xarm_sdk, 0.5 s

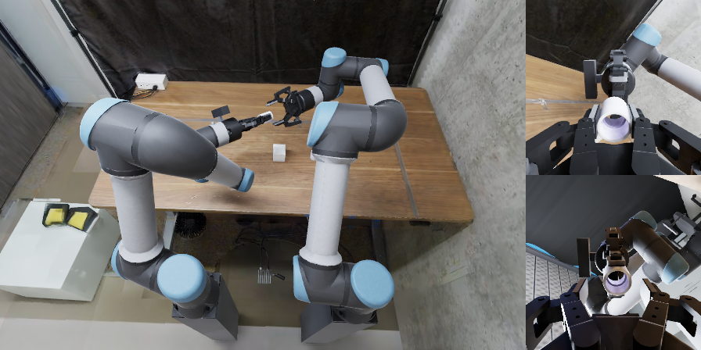R 543 15 278, -58 81 8, -61 -36 -70, 60. L 521 49 277, 57 -81 -14, -53 -49 70, 31. Camera -195 29 1016, 55 2 -84, 3 -100 0
right.set_servo_cartesian([542.6, 15.4, 278.4, -83.1, 44.8, 40.3])
right.set_gripper_position(596)
left.set_servo_cartesian([521.3, 48.8, 276.9, 101.2, -44.6, 27.1])
left.set_gripper_position(307)

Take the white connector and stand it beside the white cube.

right.set_servo_cartesian([554.9, -2.9, 276.0, -83.1, 45.0, 40.2])
right.set_gripper_position(597)
left.set_servo_cartesian([526.7, 61.2, 247.4, 117.0, -42.7, 15.2])
left.set_gripper_position(0)
